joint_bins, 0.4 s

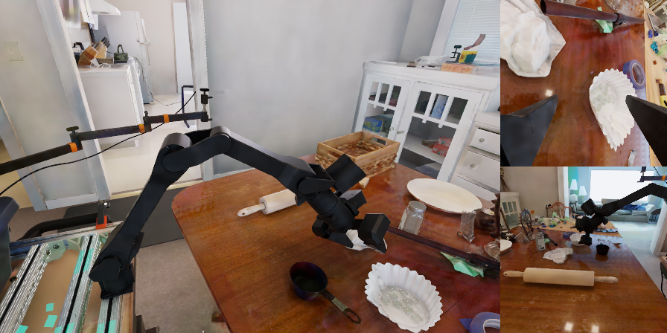R joints -11 124 95 -18 13 -37, 553 -146 89, 61 -35 -72, 17 -82 54, 86. Camera 151 -478 524, 30 84 -46, 94 -33 1

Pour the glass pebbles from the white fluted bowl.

127 130 125 132 127 125 255
